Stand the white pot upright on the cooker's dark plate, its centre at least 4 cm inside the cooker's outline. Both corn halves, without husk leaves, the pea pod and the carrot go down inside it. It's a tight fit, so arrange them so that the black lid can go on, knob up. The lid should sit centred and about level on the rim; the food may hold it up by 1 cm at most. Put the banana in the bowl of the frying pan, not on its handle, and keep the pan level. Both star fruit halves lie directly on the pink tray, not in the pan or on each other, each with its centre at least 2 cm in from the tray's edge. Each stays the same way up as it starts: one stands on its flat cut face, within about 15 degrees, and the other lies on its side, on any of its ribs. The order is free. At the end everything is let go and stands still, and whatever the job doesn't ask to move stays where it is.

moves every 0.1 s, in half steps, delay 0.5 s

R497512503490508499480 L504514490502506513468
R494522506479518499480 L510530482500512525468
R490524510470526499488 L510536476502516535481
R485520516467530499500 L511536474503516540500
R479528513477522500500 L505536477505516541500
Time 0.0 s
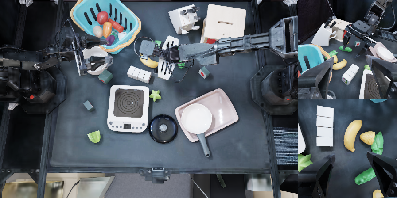C575 R509734351463589528527481594062 L470700346595517526529481406063

R476538513487512502500 L501534479506516540500
R473540510494506503500 L494532480506518540500
R472540509 L489528483506516540500
R475526509 L482524487505514541500
R479516510 L476520490506514540500
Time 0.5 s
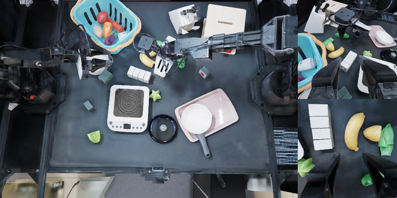C575 R509740352470593518539495592043 L470708341591538517524487404032

R482502507500502506500 L466512497507512541500
R485498507 L459502502507510541500
R489496506499502504460 L455498506507510541500
R492496506499502504460 L453494507507508541500
R494496506500502503471 L455496509509508542500
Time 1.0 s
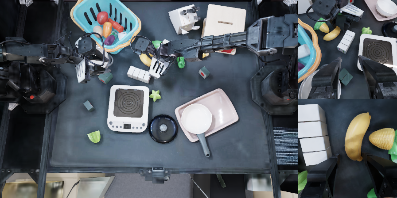C575 R506751353471595515542498591043 L465717337574567508514497401032

R496496507500502503476 L455496509509508542500
R496496504500502503477 L459498507507508541500
R496496504500502500477 L463498506506508542500
R507472499 L466502506507508538500
R514446494 L465506505506508534500
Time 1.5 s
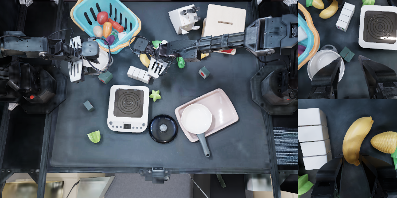C575 R504751353470594515542499591025 L454719337549587508506505400032

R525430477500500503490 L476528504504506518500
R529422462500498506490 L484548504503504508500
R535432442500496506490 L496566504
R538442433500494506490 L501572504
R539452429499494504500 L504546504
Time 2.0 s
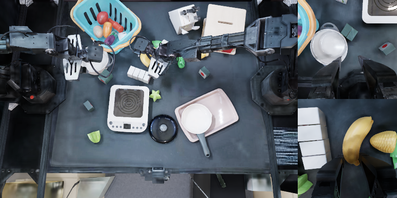C575 R505750353471595515542498591024 L445721338522597510499510401032

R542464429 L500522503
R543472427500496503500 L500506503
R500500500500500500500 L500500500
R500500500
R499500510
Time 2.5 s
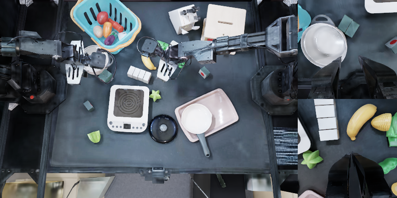C575 R514738343470594514540499592000 L443733339517598511495512401032

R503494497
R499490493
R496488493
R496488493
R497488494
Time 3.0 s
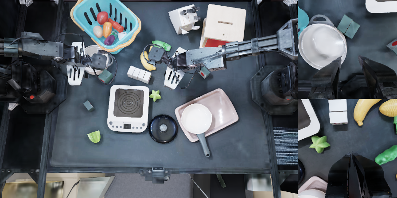C575 R519738338471595514539498592000 L443733339517598511496512401032

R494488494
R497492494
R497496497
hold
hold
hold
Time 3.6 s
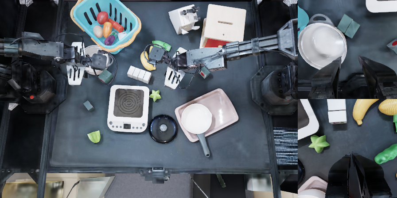C575 R519737338470594514539498592000 L443733339516598511496512401032

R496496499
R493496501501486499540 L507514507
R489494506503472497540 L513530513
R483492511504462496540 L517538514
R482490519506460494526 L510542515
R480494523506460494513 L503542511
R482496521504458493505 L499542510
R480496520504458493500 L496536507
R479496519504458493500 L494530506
